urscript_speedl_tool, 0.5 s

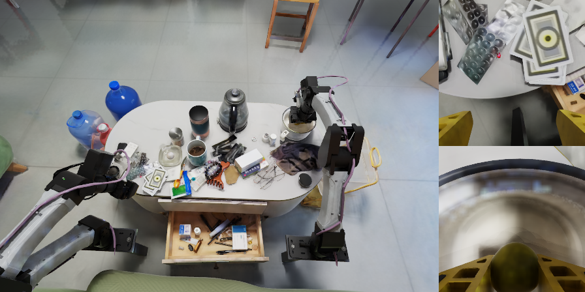R 343 850 611, 0 97 22, 100 0 0, 28. L -342 787 298, 19 91 37, 89 0 -46, 66. Camera 901, -1 87 50, 100 1 0

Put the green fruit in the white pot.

speedl(in_tool([-0.001, 0.002, 0.002, -0.01, -0.01, 0.01]), a=5) # right
rq_move(136) # right
speedl(in_tool([0.000, 0.000, 0.000, 0.00, 0.00, 0.00]), a=5) # left
rq_move(77) # left
